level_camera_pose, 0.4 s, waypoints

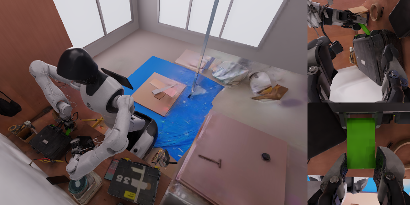R -720 1138 669, -12 97 -22, -88 0 48, 37. L -555 1030 491, -36 35 87, 21 93 -29, 65. Camera 1278, 0 76 65, 100 0 0
R320784417488597478412500548037 L361757373464535587521593471065

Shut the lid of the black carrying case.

R320786417487596477412500548018 L361757373464535587521593471066
